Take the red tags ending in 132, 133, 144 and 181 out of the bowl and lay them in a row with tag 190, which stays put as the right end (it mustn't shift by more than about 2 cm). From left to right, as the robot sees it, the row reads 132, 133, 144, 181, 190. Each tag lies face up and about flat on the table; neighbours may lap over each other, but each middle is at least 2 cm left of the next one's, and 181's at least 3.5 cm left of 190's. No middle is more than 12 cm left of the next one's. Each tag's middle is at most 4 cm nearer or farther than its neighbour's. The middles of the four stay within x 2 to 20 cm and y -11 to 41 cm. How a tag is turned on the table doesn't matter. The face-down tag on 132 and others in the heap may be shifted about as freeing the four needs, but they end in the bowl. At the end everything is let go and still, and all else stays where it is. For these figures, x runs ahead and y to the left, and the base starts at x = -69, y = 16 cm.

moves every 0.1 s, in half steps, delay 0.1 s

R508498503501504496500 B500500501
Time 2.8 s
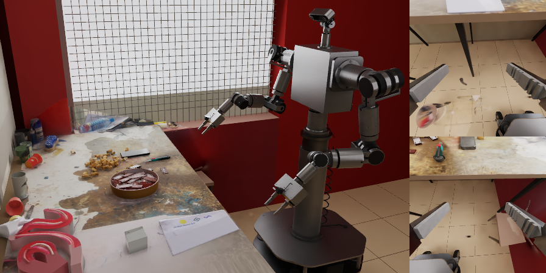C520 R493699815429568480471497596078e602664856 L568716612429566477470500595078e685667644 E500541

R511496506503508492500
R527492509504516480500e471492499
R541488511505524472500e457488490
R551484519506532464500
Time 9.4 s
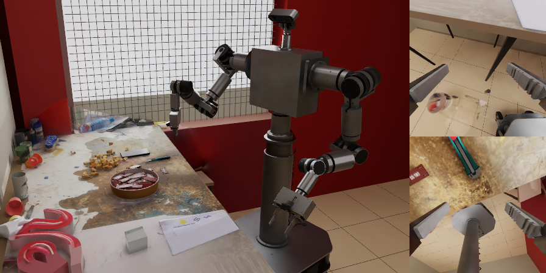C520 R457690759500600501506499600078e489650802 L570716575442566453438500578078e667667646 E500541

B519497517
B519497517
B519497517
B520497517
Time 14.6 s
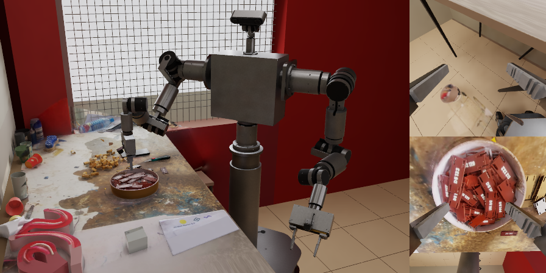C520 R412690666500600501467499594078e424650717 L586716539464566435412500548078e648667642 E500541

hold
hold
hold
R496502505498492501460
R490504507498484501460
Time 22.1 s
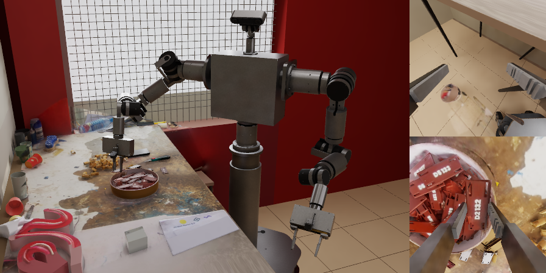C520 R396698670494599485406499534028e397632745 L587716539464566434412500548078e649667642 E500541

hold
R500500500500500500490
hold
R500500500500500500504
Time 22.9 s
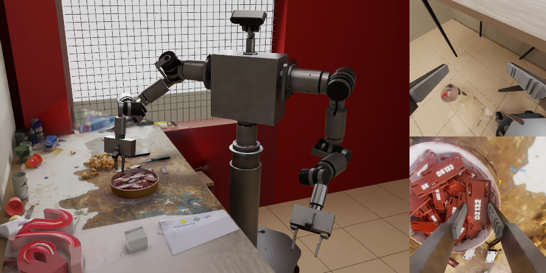C520 R401699670494599487409500541028e399634741 L587716539464566434412500548078e649667642 E500541

R594502484507530496500
R610502482509536495490
R619502477510538493490
R622502478510538493504
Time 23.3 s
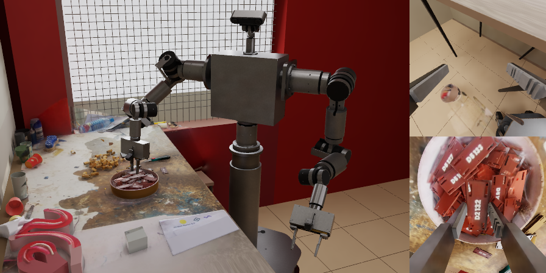C520 R423699666495600494424500565028e407640729 L587716539464566434412500548078e648667642 E500541

R624502477507538492500
R624504477507540492490
R620504479506538490490
R618504480506536490504
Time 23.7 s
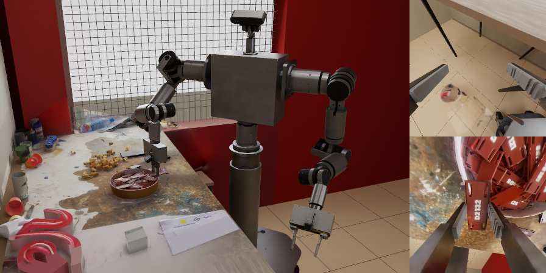C520 R448699661501600500447500585028e421646716 L587716539464566434412500548078e649667642 E500541

R596520485505530493500
R575532487502524495490
R542552494501514497490
R517568498501504497504e510512515
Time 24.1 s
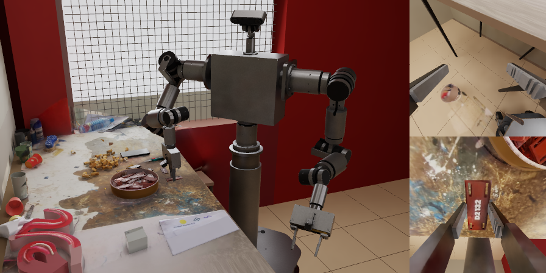C520 R464706658505600502463500593028e431650711 L587716539464566434412500548078e649667642 E500541

R503562501e501510515
R498550501500500500490
R498536501
R501526502500500500504
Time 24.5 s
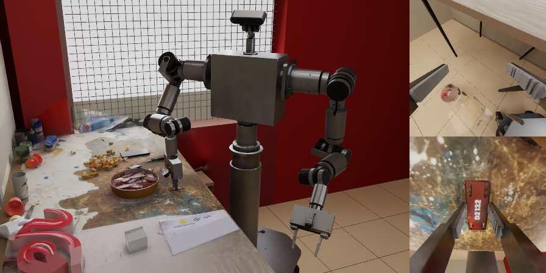C520 R465717658506600502464500593028e433652713 L587716539464566434412500548078e649667642 E500541

R500512500500500500514
R500504500500500500509
hold
hold
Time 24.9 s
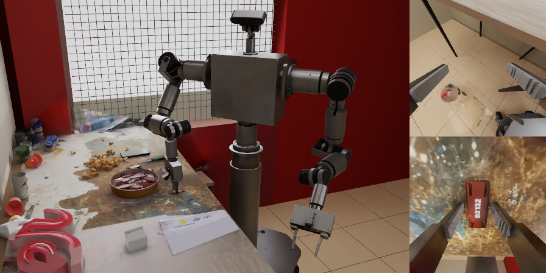C520 R465719658506600502464500593038e433652714 L587716539464566434412500548078e649667642 E500541

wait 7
R500490500
R500478500
R499454498
R499434498
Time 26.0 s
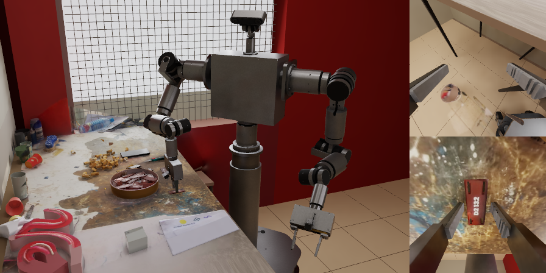C520 R464714659505600503464500593038e432651713 L587716539464566434412500548078e649667642 E500541

R489422497
R481416494500502500500
R455436492499506503500
R436456491499508503500
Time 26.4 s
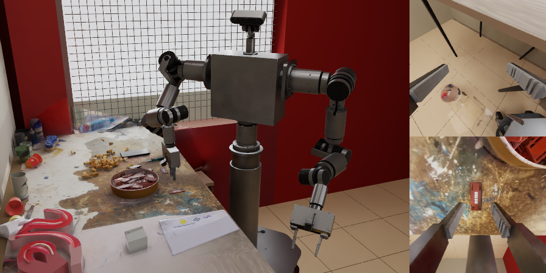C520 R460698658505600502465500594038e428647710 L587716539464566434412500548078e649667642 E500541

R408478490499512503500
R388494485499514503500e432466518
R377500486498516505500e432464521
R374500485498516505500
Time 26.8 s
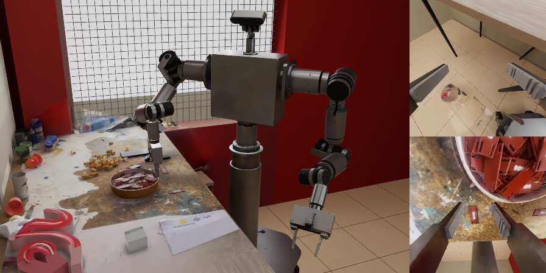C520 R438696655502600501474499597038e418642711 L587716539464566434412500548078e649667642 E500541

R377502486500514504500
R379500485500514504500
R398500487499514503500
R417502490499512503500
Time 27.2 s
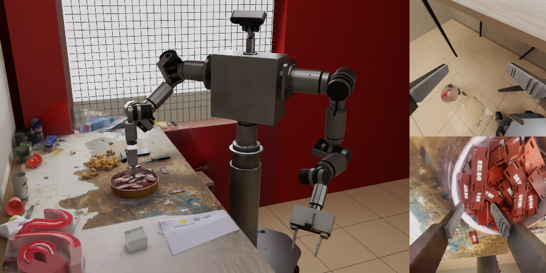C520 R413696652499600501484499599037e410636713 L587716539464566434412500548078e649667642 E500541

R446516492499506503500
R468530495498504501500
R486532496
R497528499
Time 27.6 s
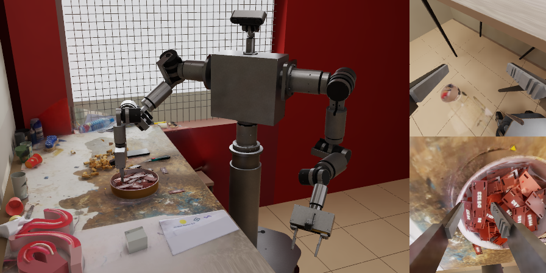C520 R405700651499600500488500599037e408635714 L587716539464566434412500548078e649667642 E500541

R500514500
hold
hold
hold
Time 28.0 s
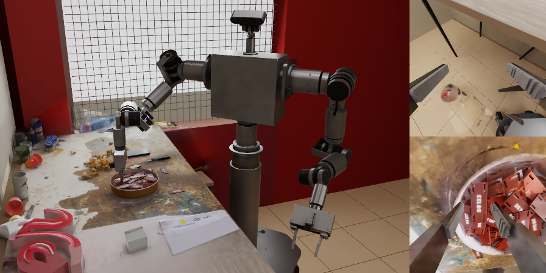C520 R405702651499600500488500599037e409635713 L587716539464566434412500548078e649667642 E500541

R500504500505500497500
R500506500508500494500
R503506496509500491500
R502508499509500491500
R502510499509500491500
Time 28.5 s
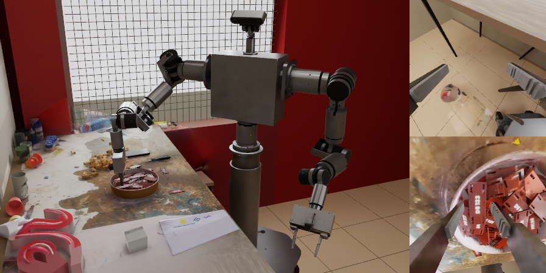C520 R405704651504600507488494599037e410633709 L587716539464566434412500548078e649667642 E500541

R502512499510500493500
R502512499504500495500
R503514501
R501516502
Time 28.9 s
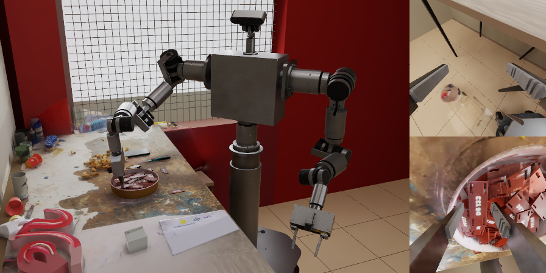C520 R405707651508599510487491599037e412632706 L587716539464566434412500548078e649667642 E500541

R502516504
R502514504
R501514502e512512498
R500508500e512510496
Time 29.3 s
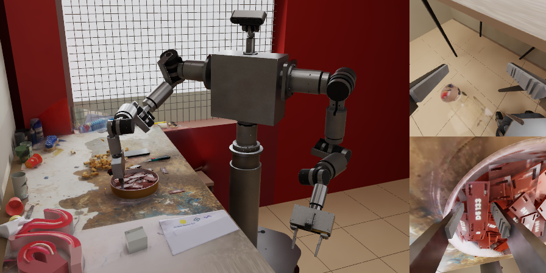C520 R405710651508599510487491599037e412633706 L587716539464566434412500548078e649667642 E500541

hold
hold
hold
R500500500500500500484
